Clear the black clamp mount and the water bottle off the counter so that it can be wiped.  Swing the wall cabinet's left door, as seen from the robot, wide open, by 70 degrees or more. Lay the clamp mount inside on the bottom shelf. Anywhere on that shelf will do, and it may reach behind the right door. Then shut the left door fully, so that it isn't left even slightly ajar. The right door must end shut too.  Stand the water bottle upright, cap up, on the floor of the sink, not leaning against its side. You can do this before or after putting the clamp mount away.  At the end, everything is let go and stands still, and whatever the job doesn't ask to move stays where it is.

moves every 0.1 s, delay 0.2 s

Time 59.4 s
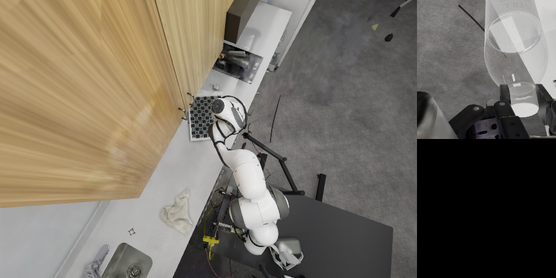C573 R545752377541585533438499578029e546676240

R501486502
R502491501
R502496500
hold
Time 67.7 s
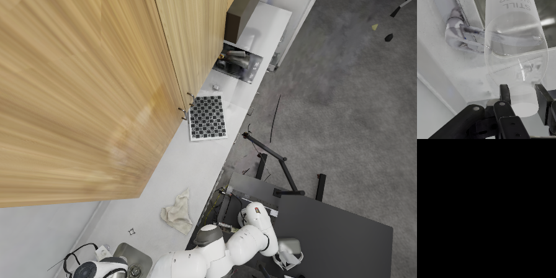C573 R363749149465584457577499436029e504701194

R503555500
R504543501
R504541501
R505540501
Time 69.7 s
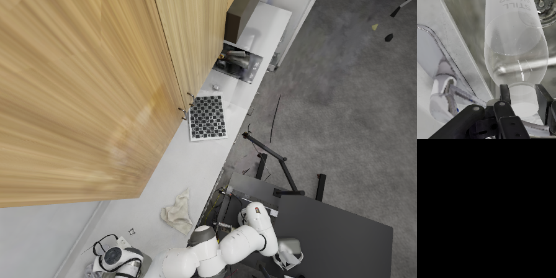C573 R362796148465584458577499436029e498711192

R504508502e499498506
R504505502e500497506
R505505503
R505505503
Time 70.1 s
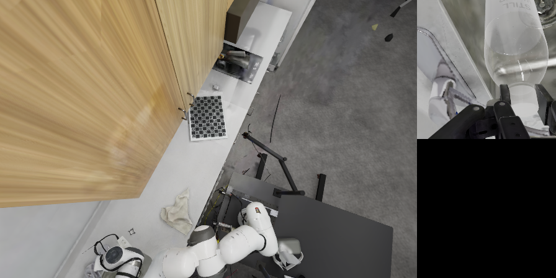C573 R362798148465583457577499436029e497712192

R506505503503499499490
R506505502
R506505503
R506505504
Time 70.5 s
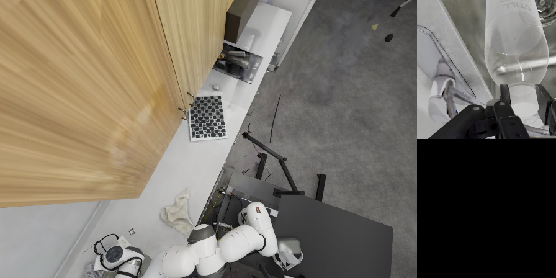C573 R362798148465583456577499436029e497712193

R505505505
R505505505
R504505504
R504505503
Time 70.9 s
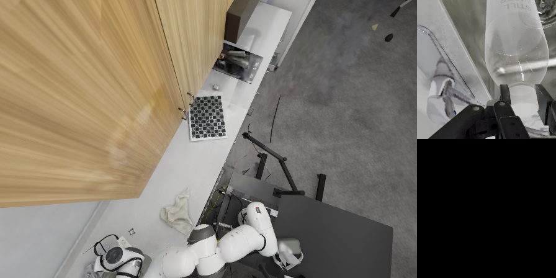C573 R362798148465583457577500437029e497712193

R503505502
R502505501
R502505501
R502505501
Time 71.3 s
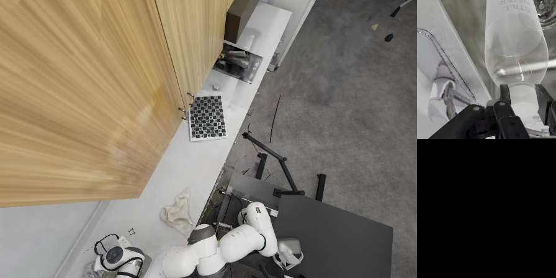C573 R363798149465584458577500436029e498711193

R501505501
R501505500
R501505500
R501505500
R501505500
R501505500
R501505500
R501505500500500500540
R501505500500500500540
R501505500500500500540
R497498499500500501534
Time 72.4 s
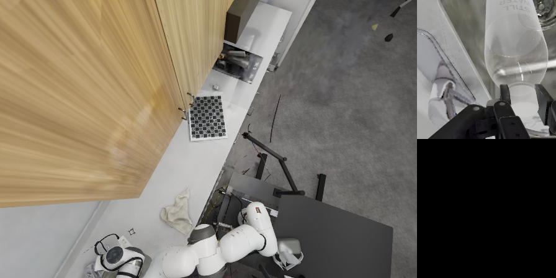C573 R363798149466584458577499436033e498711193

R493491497499500502525
R492489496499500502516
R493490496499500502507
R495492496
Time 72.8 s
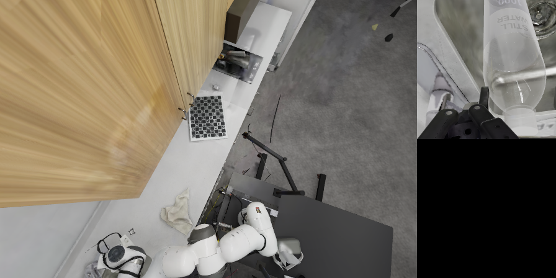C573 R365801150467585458577499436068e498711193

R497496497
R499499497
R500501498
R500501498
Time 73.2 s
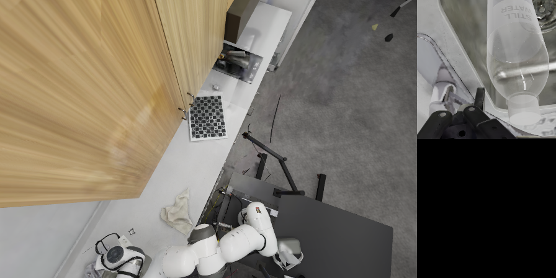C573 R363799149465584458577500436071e498711193

R500501498
R500501498
R504491504
R509480510
R517460521
R527443530
R533441531
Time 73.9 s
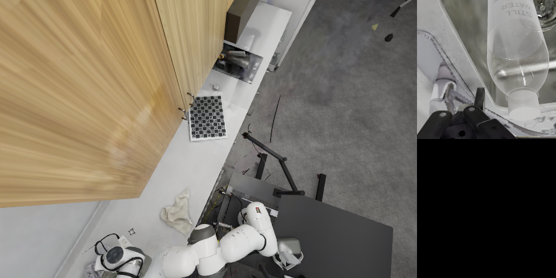C573 R363796150464584458577501436071e499709194

R537447529499499497500
R533467521500498497500
R528486513500498497500
R522499507501498498500
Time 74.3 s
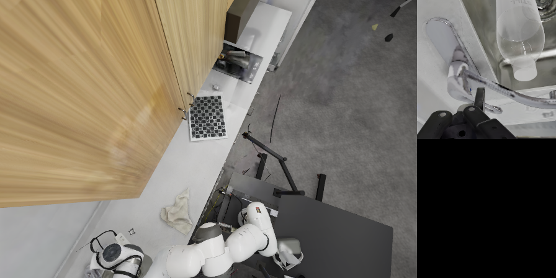C573 R365781156463583458576501435071e504700196

R517505504501498498500
R514505504
R512502503
R510499503
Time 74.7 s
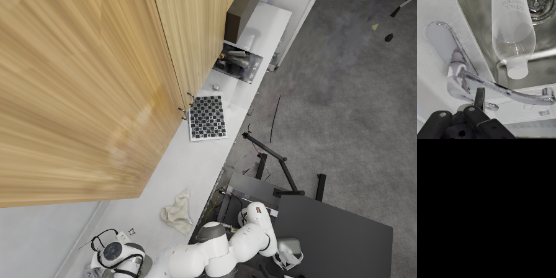C573 R369778159464583458576500435071e507696198

R507497502
R504497501
R502499500
hold
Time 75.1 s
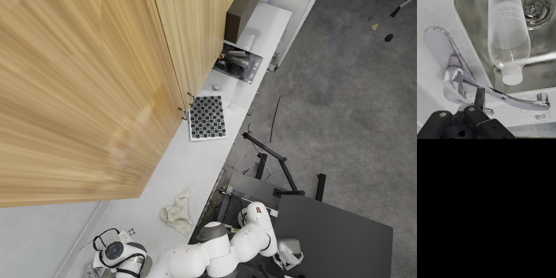C573 R372778159465584458577500436071e508694198

R499501500
R498501500
R497500500
R497500500
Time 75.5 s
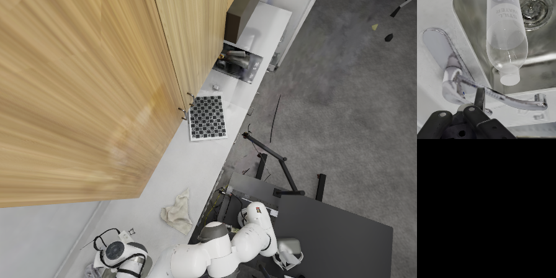C573 R373778159466584458577500436071e509693198

R497500499
R497500499
R497500499
R497500500
R497500500
R497500500
R497500500
R497500499
R497500499
R498501499
R498501500
R498502500
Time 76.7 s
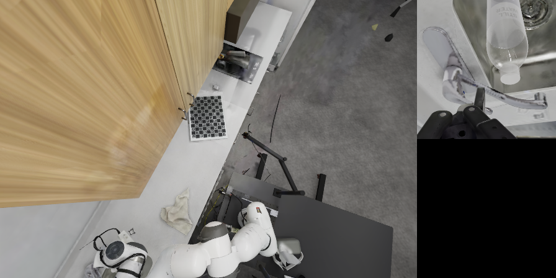C573 R372777159465584458577500436071e509694198

R498502500
hold
hold
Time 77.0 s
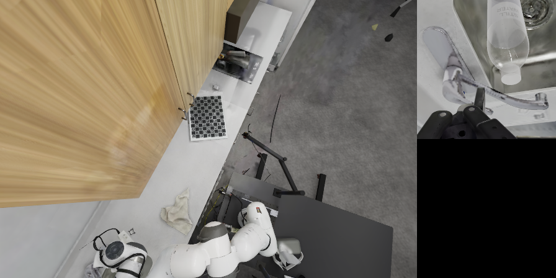C573 R372778159465584458577500436071e509694198

done
